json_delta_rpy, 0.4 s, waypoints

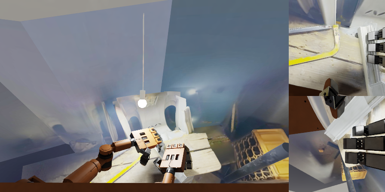R 307 -186 65, -50 -26 -83, -35 93 -8, 31, tips -132 -50 134, -151 -108 126, -102 -114 123, -82 -140 111. L 373 -5 83, -36 38 -85, 88 -17 -45, 114, tips -133 41 141, -207 170 112, -182 201 108, -152 224 100. Base. Camera 84 -1 981, 66 0 -75, 0 -100 0

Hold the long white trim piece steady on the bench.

{"right": {"position": {"x": 1.7, "y": -3.0, "z": -0.4}, "rotation": {"roll": -0.2, "pitch": -0.1, "yaw": -0.1}, "grip": 0.26, "thumb": {"thumb_x": -0.2, "thumb_y": 0.3, "thumb_z": 0.2}, "index": {"index_x": 0.0, "index_y": 0.0, "index_z": 0.1}, "middle": {"middle_x": 0.2, "middle_y": 0.2, "middle_z": -0.1}, "ring": {"ring_x": 0.4, "ring_y": 0.4, "ring_z": -0.1}}, "left": {"grip": 0.94, "thumb": {"thumb_x": 0.5, "thumb_y": -0.1, "thumb_z": 0.1}, "index": {"index_x": -0.8, "index_y": 0.7, "index_z": -0.2}, "middle": {"middle_x": -0.1, "middle_y": 0.2, "middle_z": 0.2}, "ring": {"ring_x": -0.6, "ring_y": 0.5, "ring_z": -0.4}}}
